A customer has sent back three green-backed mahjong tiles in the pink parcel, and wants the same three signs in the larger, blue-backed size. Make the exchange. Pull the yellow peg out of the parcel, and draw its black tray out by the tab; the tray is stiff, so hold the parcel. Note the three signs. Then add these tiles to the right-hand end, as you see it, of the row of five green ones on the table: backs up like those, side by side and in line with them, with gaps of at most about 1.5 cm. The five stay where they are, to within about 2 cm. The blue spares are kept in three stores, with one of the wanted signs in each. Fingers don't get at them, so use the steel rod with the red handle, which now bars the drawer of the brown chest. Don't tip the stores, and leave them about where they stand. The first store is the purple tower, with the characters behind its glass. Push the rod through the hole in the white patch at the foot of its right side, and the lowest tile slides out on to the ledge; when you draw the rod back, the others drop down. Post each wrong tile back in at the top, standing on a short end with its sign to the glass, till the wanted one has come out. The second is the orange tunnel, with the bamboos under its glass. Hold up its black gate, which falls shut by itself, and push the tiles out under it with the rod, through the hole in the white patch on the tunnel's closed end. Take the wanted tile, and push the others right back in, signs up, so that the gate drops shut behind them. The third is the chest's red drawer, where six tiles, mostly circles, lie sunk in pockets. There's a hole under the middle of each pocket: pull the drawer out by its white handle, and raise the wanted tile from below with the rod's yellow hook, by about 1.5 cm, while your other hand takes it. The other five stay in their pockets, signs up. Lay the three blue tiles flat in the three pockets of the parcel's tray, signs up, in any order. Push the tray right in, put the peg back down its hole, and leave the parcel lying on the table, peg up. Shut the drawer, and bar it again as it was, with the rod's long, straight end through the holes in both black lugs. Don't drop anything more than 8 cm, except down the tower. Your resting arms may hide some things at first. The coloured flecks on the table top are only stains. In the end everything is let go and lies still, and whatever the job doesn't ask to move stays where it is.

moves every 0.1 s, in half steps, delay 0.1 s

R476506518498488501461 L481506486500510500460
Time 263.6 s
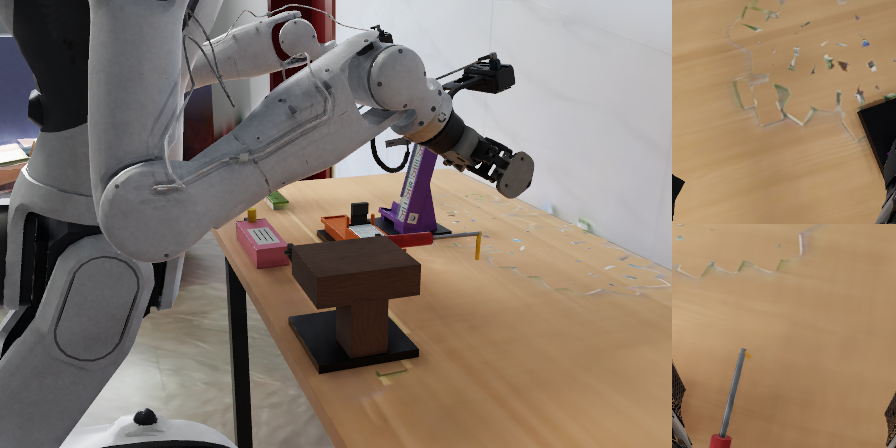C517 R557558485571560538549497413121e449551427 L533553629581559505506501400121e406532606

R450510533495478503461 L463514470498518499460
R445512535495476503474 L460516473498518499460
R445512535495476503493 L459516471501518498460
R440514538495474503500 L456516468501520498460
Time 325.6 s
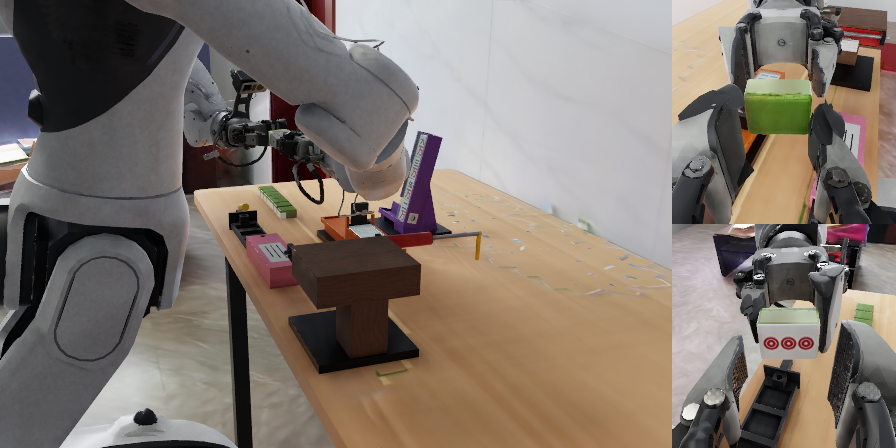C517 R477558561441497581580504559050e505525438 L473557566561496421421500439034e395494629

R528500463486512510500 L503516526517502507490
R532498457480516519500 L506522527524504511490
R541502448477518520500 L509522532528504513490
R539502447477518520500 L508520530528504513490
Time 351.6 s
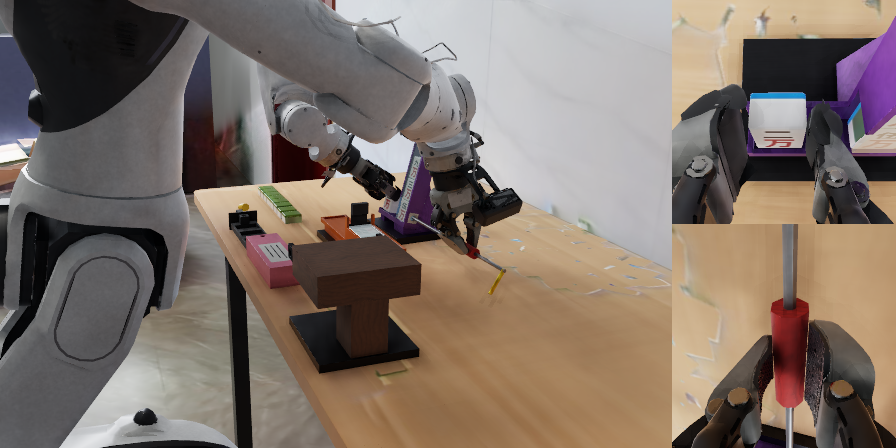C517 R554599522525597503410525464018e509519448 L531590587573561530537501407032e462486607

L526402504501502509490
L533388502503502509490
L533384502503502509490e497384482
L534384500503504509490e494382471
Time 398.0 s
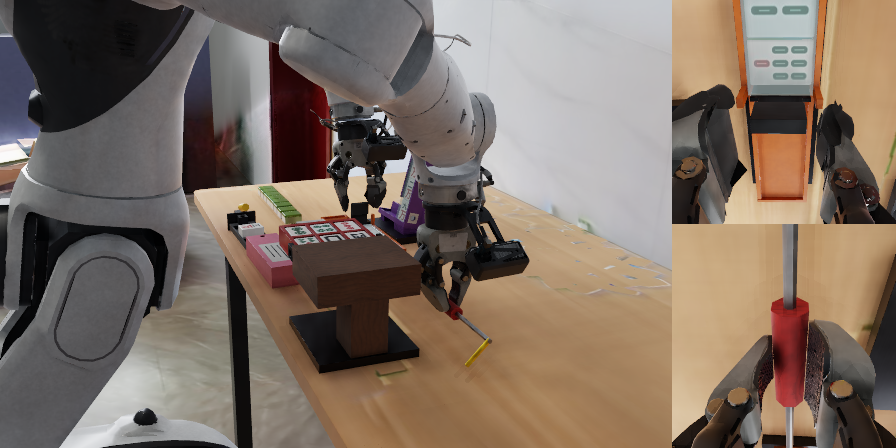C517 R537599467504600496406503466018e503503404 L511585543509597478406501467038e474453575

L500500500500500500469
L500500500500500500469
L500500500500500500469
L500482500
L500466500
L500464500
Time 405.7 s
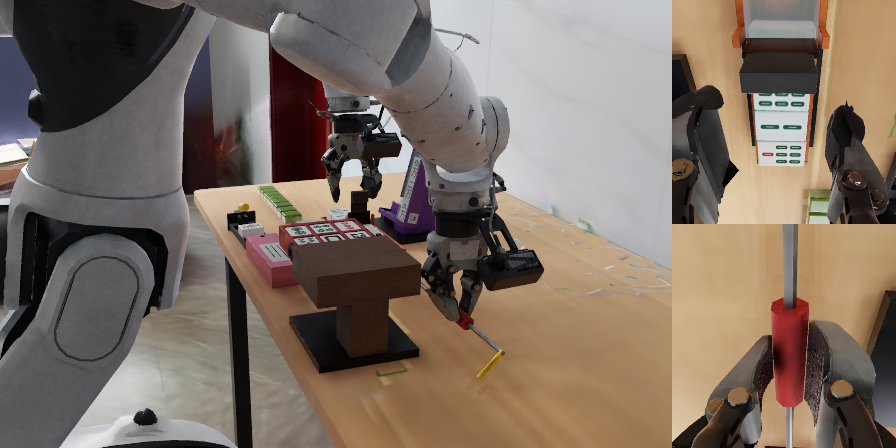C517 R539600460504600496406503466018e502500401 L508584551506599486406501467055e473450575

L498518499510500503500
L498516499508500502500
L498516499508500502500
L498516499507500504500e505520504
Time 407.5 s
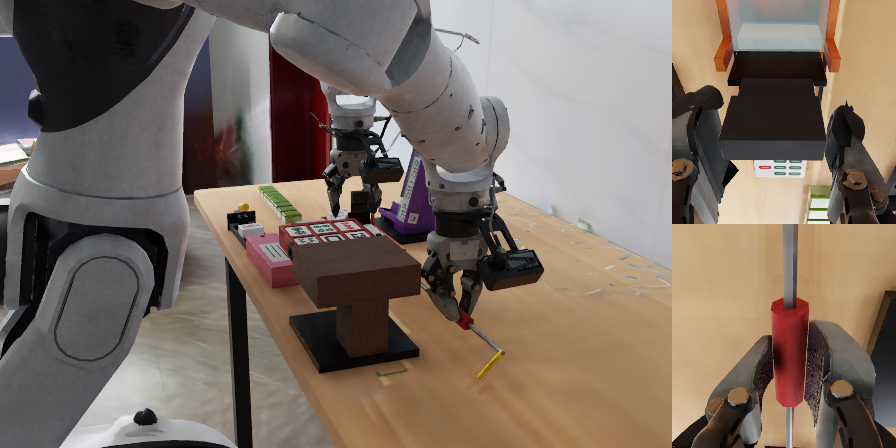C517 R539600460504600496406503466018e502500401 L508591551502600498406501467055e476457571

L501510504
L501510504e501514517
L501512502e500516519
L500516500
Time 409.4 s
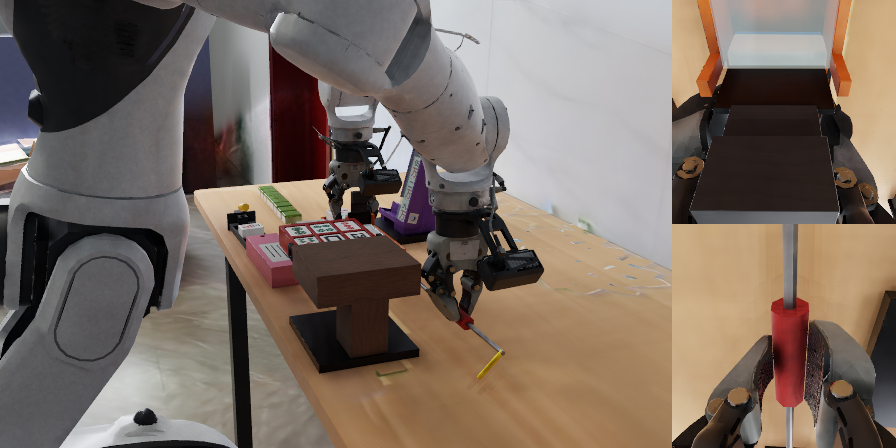C517 R539599460504600496406502466018e501499401 L508596552502600498405501468043e477461574

R514426509 L500466500
R513426519504496495490 L500460500
R511424524507492492490 L498454499
R506440533510486486490 L473466513501498498490
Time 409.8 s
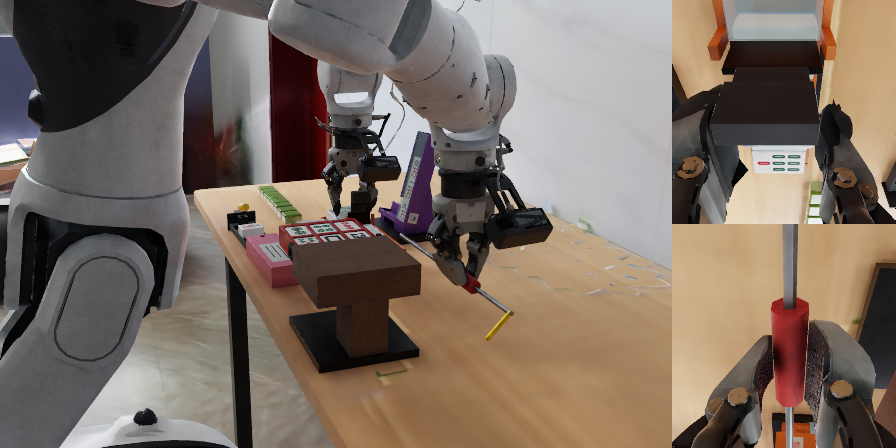C517 R541585462505600496407504464018e501495399 L507589552502600498405501468043e475456574

R505456539514482481490 L447482523501498496490
R497474530512486487490 L445494521
R496478528510486488490 L447496523501500498490
R499478531510484486490 L442498526501500496490
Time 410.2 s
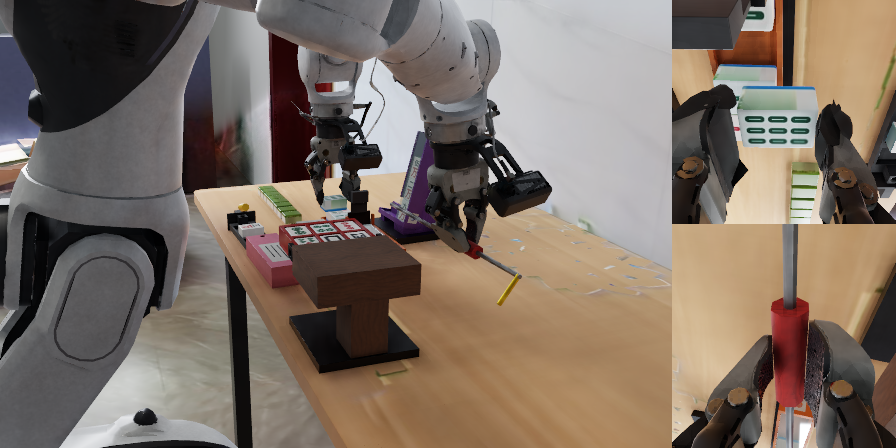C517 R542577468516599506412517456018e498493395 L499586556504600499406503467043e472450577

R496478534512484487490 L432500529502498499490
R494478532510486486490 L433500528501498498490
R494478534510484486490 L432498529501498496490
R494478532512484487490 L435498528
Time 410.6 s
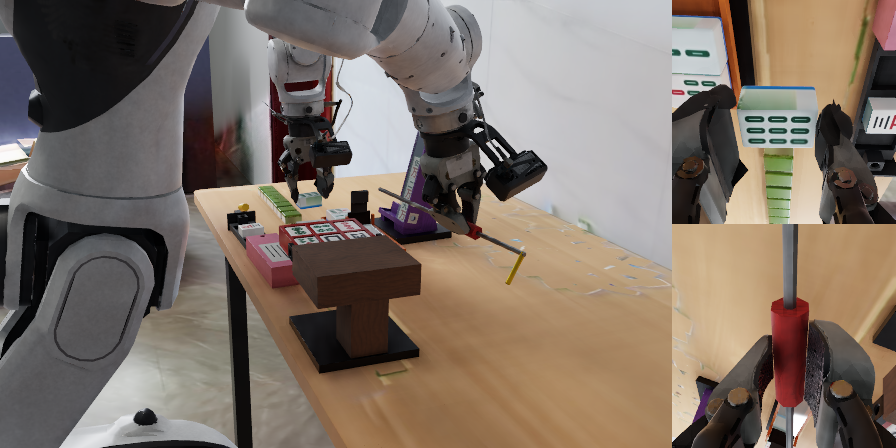C517 R542572475525595516420530448018e496492393 L486586561507600500406507466043e470447581

R495480530512484487490 L434500526501500498490
R496478532510484486490 L432500529501498496490
R494478534510484486490 L430500529
R496478534512484487490 L433500528502498499490
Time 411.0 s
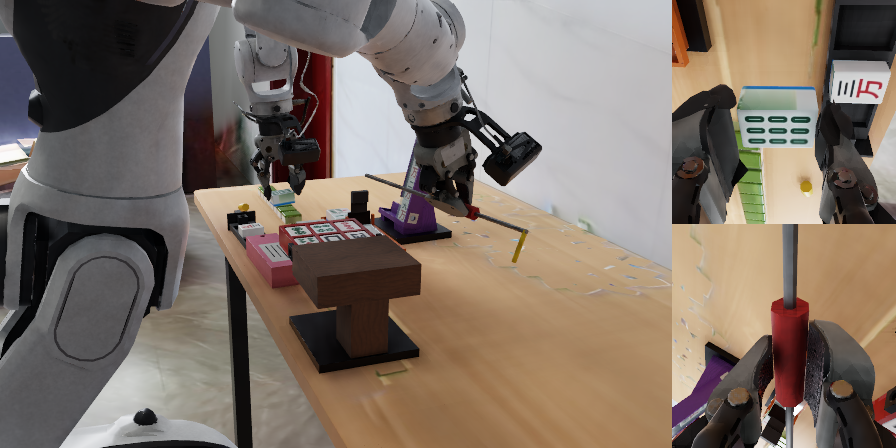C517 R542568480532591525429540443018e494492392 L475586566510599500406510466043e468446584

R494478532512484487490 L435500528503498497490
R495478530510486486490 L434500526
R495490517506492494490 L458500514
R495488522509490492490 L472512510500498500490
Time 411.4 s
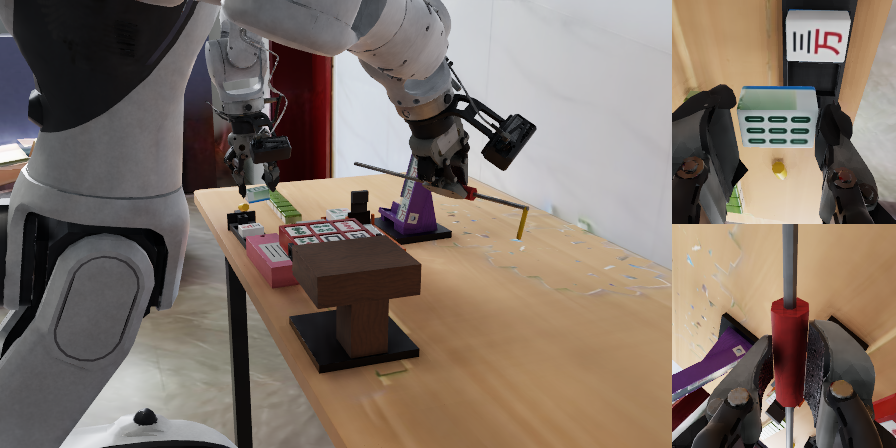C517 R542563487538585537441553439018e492491390 L462586572512599502407512465043e468447587

R498480529510486486490 L477520508
R493482529510486488490 L470520510500500500490
R493492517506492495490 L482510505
R494494513504494495490 L489512501
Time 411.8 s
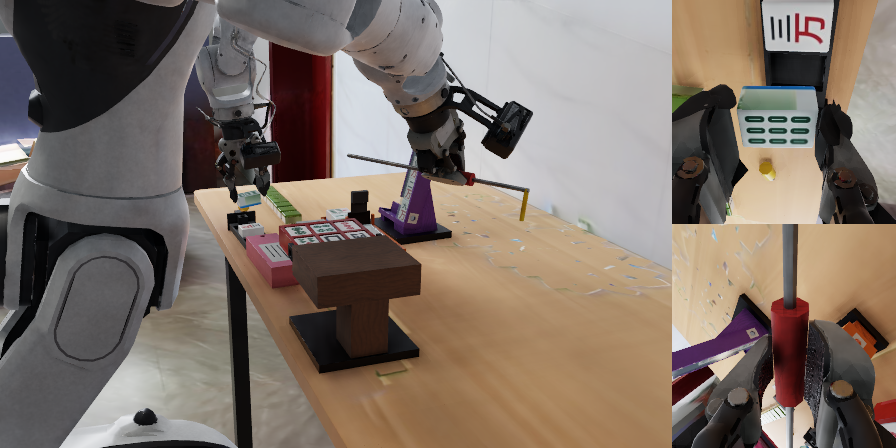C517 R542559492541579546451561438018e492491389 L458589574513599502407513465043e469451588

R495492515504492493490 L498516499
R493494515506492495490 L500516500
R494496513505494497490 L500514500
R495496511503494497490 L500514500
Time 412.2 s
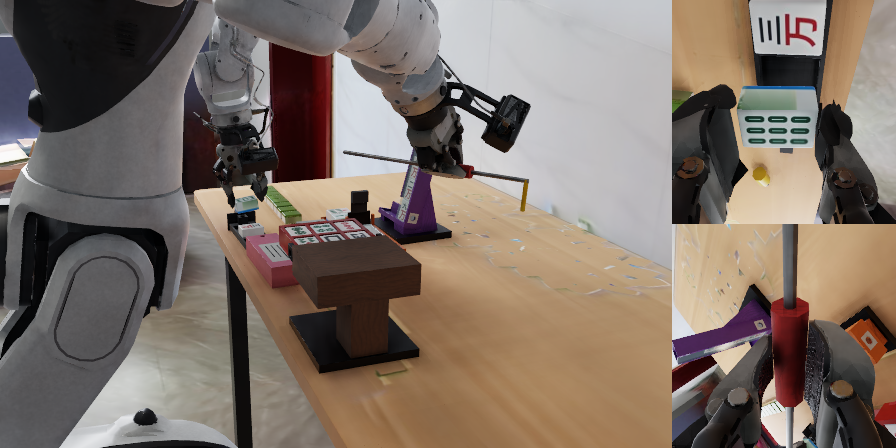C517 R542557494542576550456565438018e491491389 L457592574513599502407513465043e470454589

R494494513504494495490 L500514500
R494494513506494495490 L501512498
R493498508503494497490 L501508498
R495502503 L502504499
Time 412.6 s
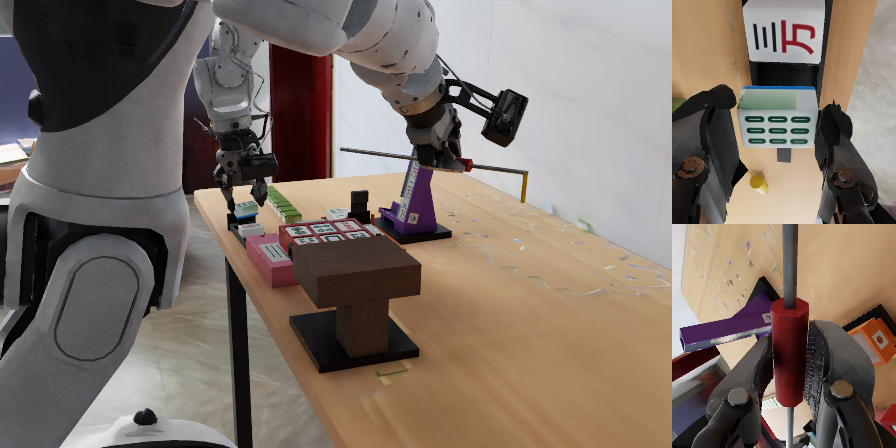C517 R542555497543572554462569438018e491491389 L457595574513599502407513465043e471457589

R495502503
R495502503
R495502503
R495502503
R495502503
R496502501
hold
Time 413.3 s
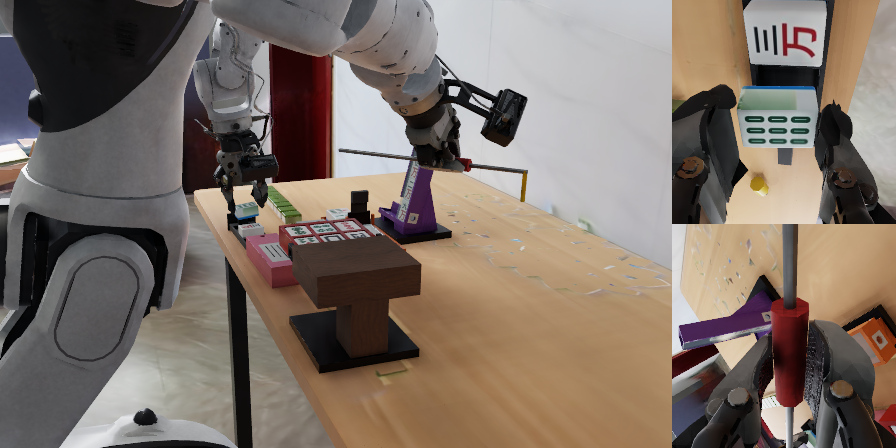C517 R542555497543572554462569438018e491491389 L457595574513599502407513465043e471457589

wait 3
L499506502
L499512502502498499490
L498514501
L495514503
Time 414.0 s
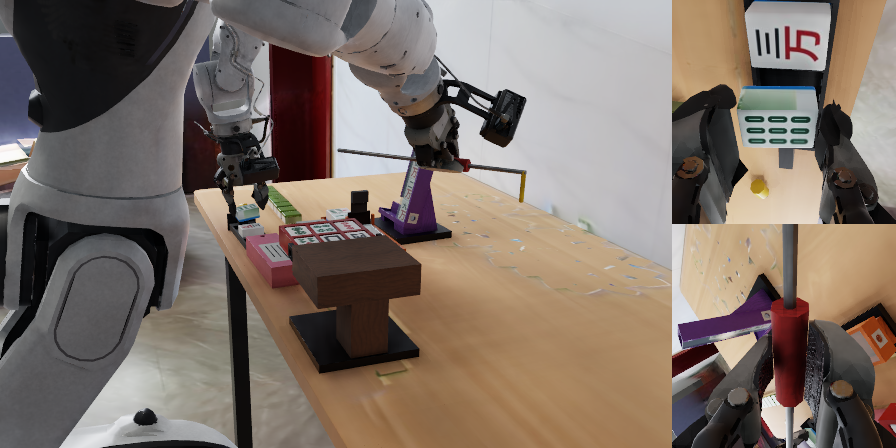C517 R541556497542572555462569438018e491491389 L457596574514599503407514465043e472459589

L496512507
L498510508
L496512505
L498514501
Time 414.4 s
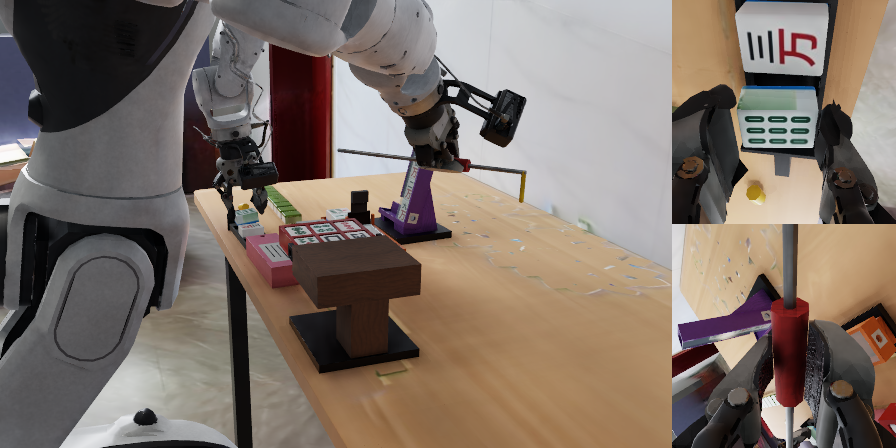C517 R541556497542572555462569438018e491491389 L457599575513599503408514464042e472462589

L498512501
L496508501
L494504498
L494506498
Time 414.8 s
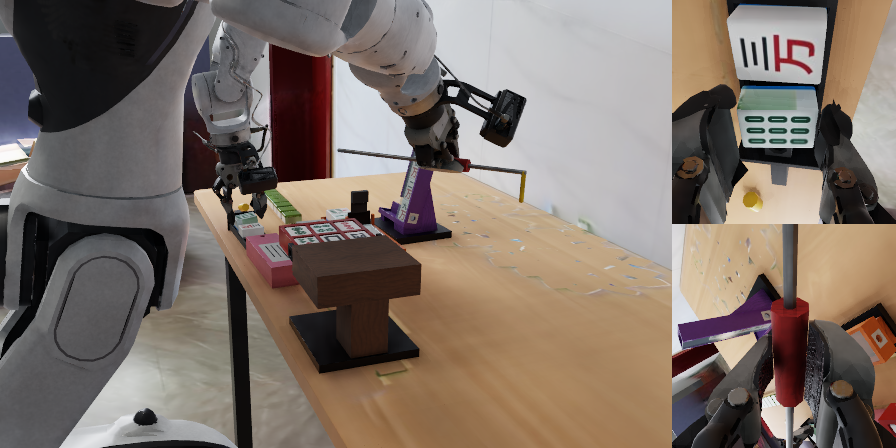C517 R541556497542572555462569438018e491491389 L456601575513599503408514464042e473464589

L498508499
L500504500
hold
hold
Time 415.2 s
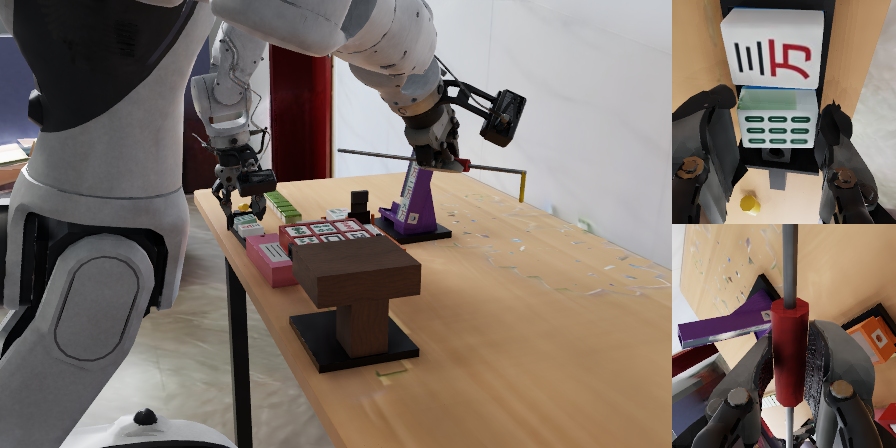C517 R541556497542572555462569438018e491491389 L456602575513599503408514464042e473465589

hold
R495492511507494498490 L500500500500500500514
R489486524514486494490 L500500500500500500512
R489488522514486494490 L500470500498500501510
R488492517514488496490 L502440499496498501500
R493492515512490495490 L506434502
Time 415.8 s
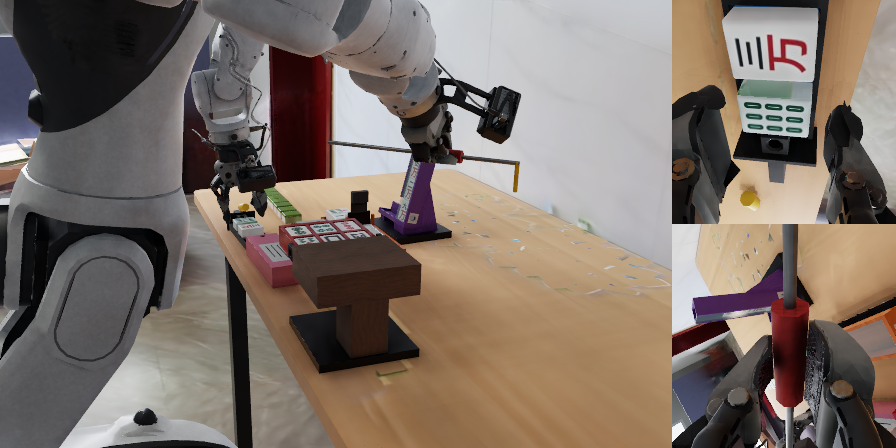C517 R539553502539565565470576442018e489491388 L456598574513599502407512464053e471461590

R493492515512488495490 L516446496485492502500
R492488520515486492490 L524454491471486506500
R491488522515486492490 L535456496469482505500
R489488524514484494490 L539458497470482503500
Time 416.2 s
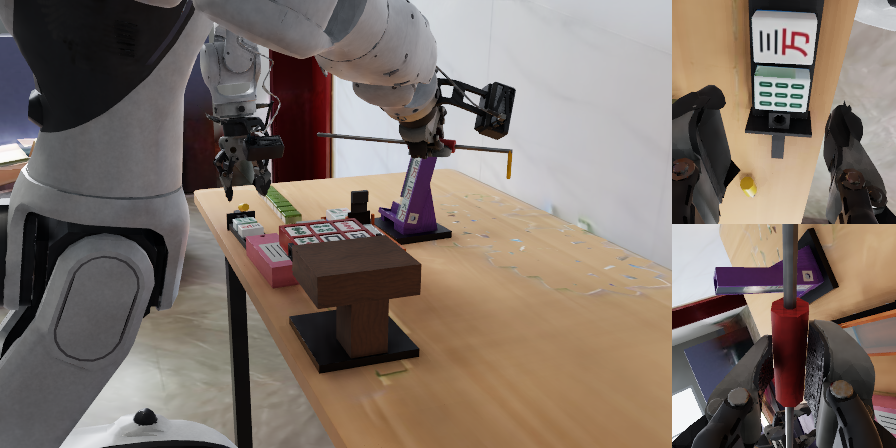C517 R537550506535555576480583448018e488491387 L458587571509599487410503457053e464448595

R489488524517484493490 L539460497468482503500
R489488524517484493490 L535460496467484505500
R487490523516484495490 L535462496467482505500
R490488526517484493490 L537462495468482503500
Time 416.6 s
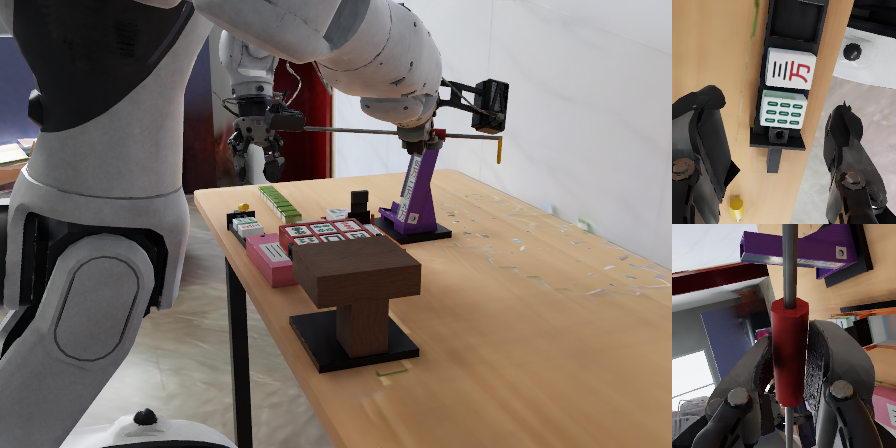C517 R534547511529545585489589456018e489492387 L464580569507594467415488449053e456442602

R490490526515484492490 L535462494469482505500e474498523
R488488526517484493490 L534462492469482505500e479502521
R488486526517484493490 L534464492467484505500
R489490524515484492490 L532464491467482505500
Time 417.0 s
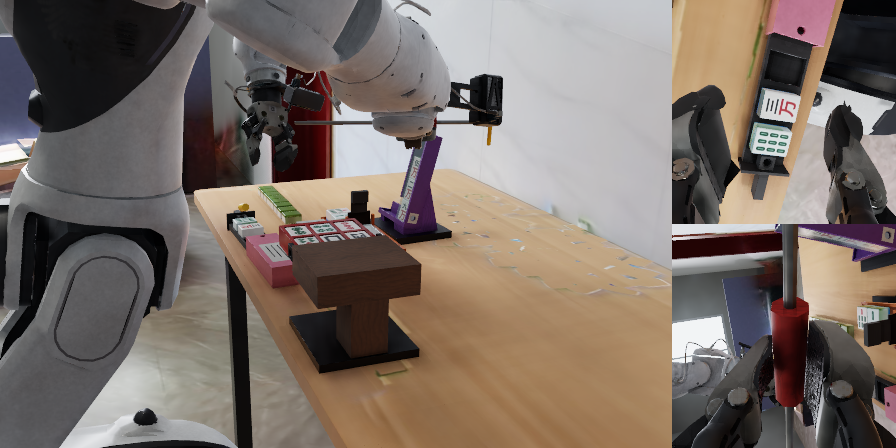C517 R530542517519530594500595470018e491494390 L471570566509582443423469444053e450442608

R488488526517484493490 L531466489467482505500
R488490526517484493490 L530464484467484506500
R490490526517484493490 L531466482467484506500
R490488526517484493490 L531466480467482506500
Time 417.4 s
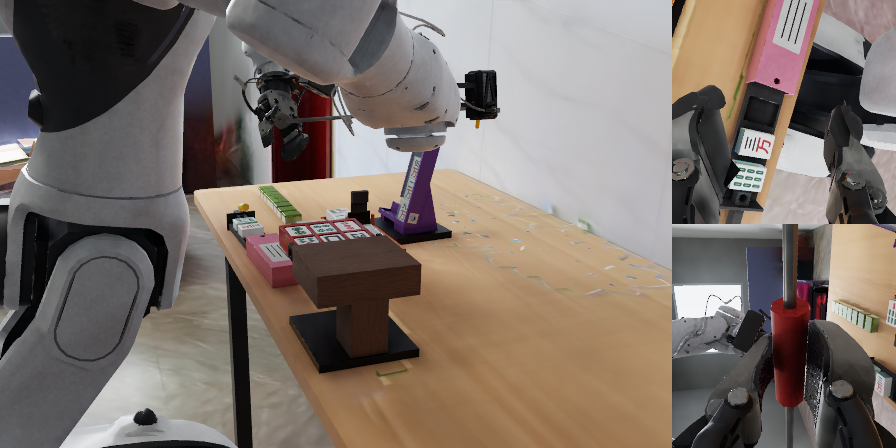C517 R527539522508516598509598483018e494497393 L477562563513566426431452445053e446446613

R490488526515484492490e514528523 L527468479467482506500
R487488528515484492490e513530525 L527468479465484506500
R489484528519484493490 L528468477465484506500
R489484528519484493490 L528468477467482506500
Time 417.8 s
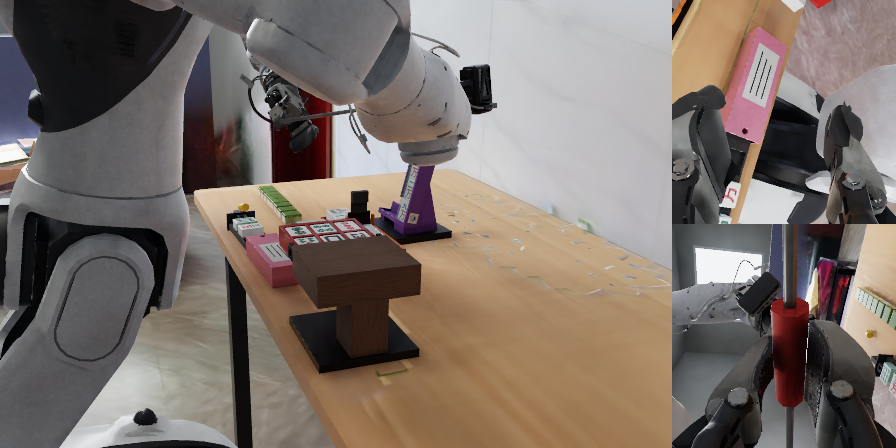C517 R524536528496504600515599497018e498502398 L483555558520546413440435452053e445452617

R492484527517486493490 L527468475467482506500
R492484527517484493490 L525468472467484506500
R491484529517484493490 L526468470465484506500
R491484529517486493490 L526468470465484506500
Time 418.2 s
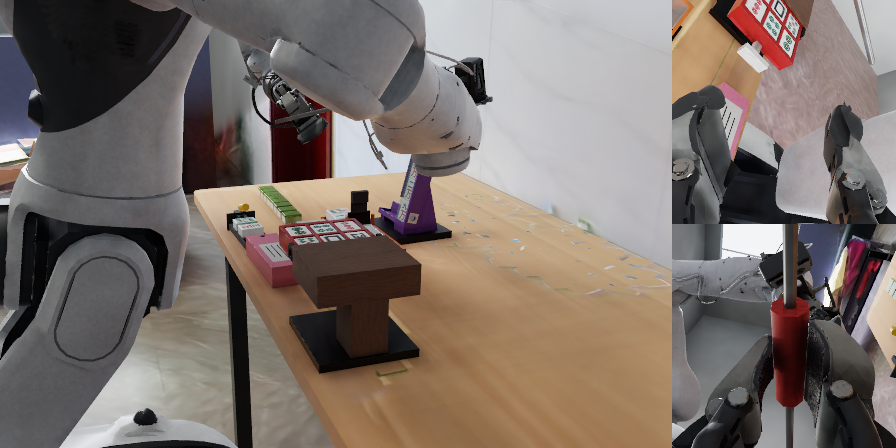C517 R521533533484491598520597512018e502506405 L489547552529525407449422463053e443460621

R489484528517484493490 L525470472464484508500
R491484529517484493490 L529462475463482505500e413598544
R494484527517486493490 L528464477465482504500
R495486522514488494490e503530537 L520474477472486504500
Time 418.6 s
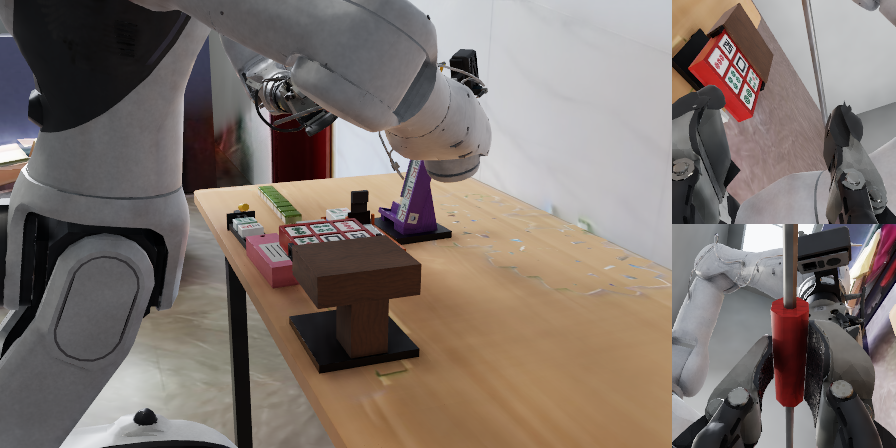C517 R518530537472482594523594525018e505509412 L493542548537506407456414476053e430475629

R497490518512492495490e499530529 L512480481477490506500
R501492511507498498490 L505488489488494505500
R499494510504496499490 L505492491491496501500
R499492510505494497490 L507490490489494503500
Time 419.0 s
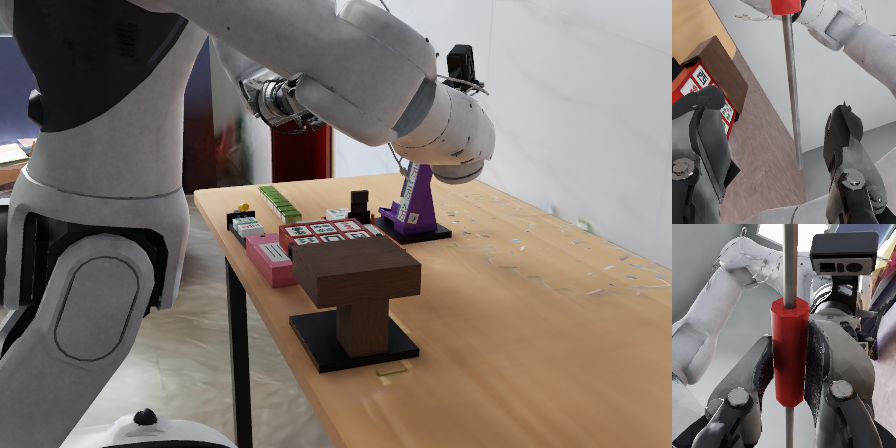C517 R516528540465475590524591534018e506514418 L497537544545493411460409487053e427483630

R501492511507496498490 L507490490489496503500
R503492509507498498490e493524515 L505490491489496503500e490524499
R501492509505496497490e489528515 L506492494489496501500
R500492508504496499490 L504494493491496501500
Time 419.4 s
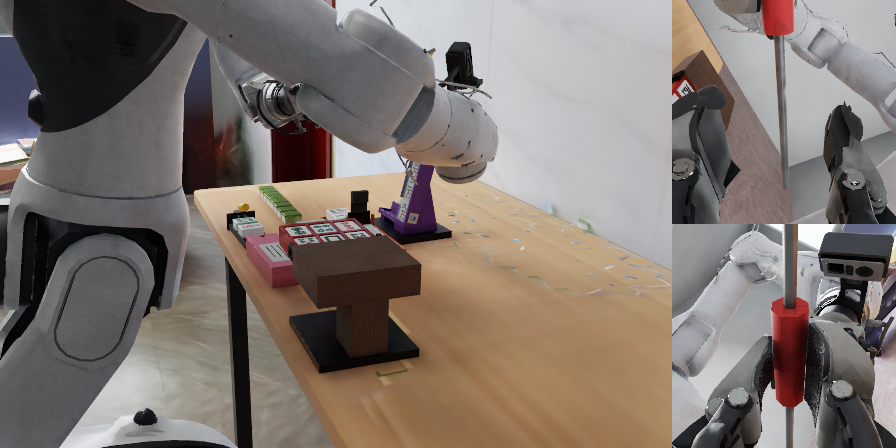C517 R516527542461473588524589538018e506516421 L498535542547487413461408493053e426486630

R501492509504498499490 L506494494491496501500
R502496507 L504496495495496503500
R503498503
R504498501
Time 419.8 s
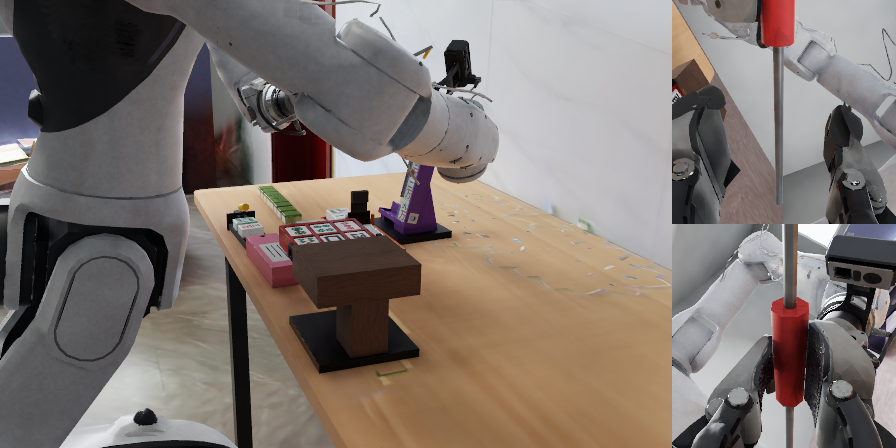C517 R515526543459471587524588541018e505519423 L499534541549483415462408496053e425489629

R504496501
R504496501
R504496501
R504496501
R504496501
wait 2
